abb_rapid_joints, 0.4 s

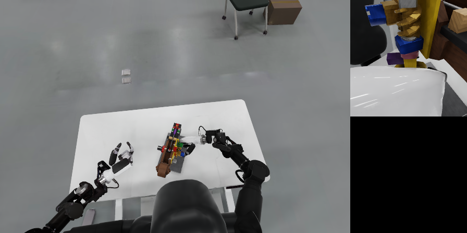R joints 55 -20 29 58 -81 41 18, 389 -32 134, -67 61 -43, 68 74 -1, 57, tips -62 122 187, -69 194 196, -55 135 143, -77 133 138, -98 136 136. L joints 15 74 -76 -121 -116 -8 44, 348 214 416, 82 -6 58, 21 -89 -40, 23, tips 25 136 191, 30 177 202, 30 137 150, 52 135 148, 72 138 148. Camera 2 -7 1229, 50 -1 -87, -6 -100 -2
T_ROB_R: MoveAbsJ [55.3,-20.1,29.4,57.9,-81.3,40.5,18.5], vmax, fine, tool0;
T_ROB_R: g_MoveTo 57.2;
T_ROB_R: Set_thumb [-61.7,122.1,187.4];
T_ROB_R: Set_index [-69.0,193.8,195.6];
T_ROB_R: Set_middle [-54.9,134.7,143.2];
T_ROB_R: Set_ring [-77.2,133.3,137.7];
T_ROB_R: Set_little [-97.7,136.4,135.6];
T_ROB_L: MoveAbsJ [15.5,74.5,-76.4,-120.9,-115.5,-7.7,43.8], vmax, fine, tool0;
T_ROB_L: g_MoveTo 22.6;
T_ROB_L: Set_thumb [24.6,135.8,190.8];
T_ROB_L: Set_index [30.3,177.0,202.1];
T_ROB_L: Set_middle [29.7,136.9,150.5];
T_ROB_L: Set_ring [52.1,134.6,147.7];
T_ROB_L: Set_little [72.3,137.5,148.2];

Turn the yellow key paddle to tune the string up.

T_ROB_R: MoveAbsJ [39.2,-27.3,35.5,80.1,-63.1,21.5,-5.2], vmax, fine, tool0;
T_ROB_R: g_MoveTo 40.5;
T_ROB_R: Set_index [-69.0,194.1,195.6];
T_ROB_L: g_MoveTo 26.1;
T_ROB_L: Set_thumb [24.4,136.6,190.3];
T_ROB_L: Set_index [30.3,176.7,202.0];
